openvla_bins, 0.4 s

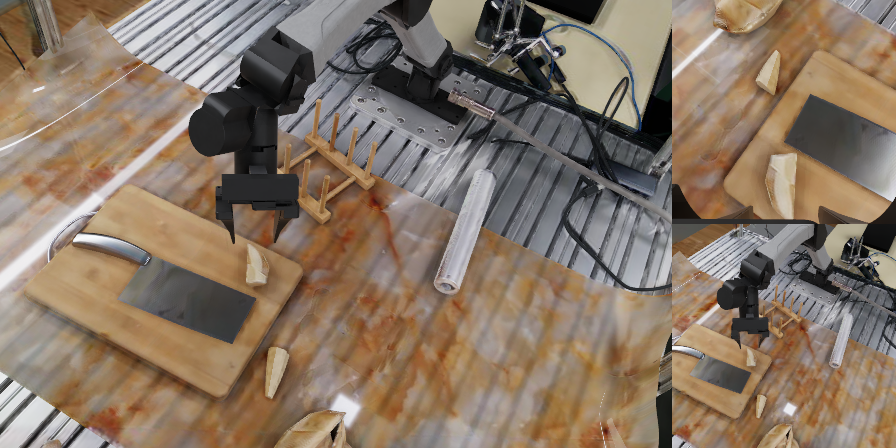R -119 16 861, -4 95 32, -98 2 -19, 56. Camera 800, 13 -59 -80

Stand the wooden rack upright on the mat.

128 84 138 136 100 102 192
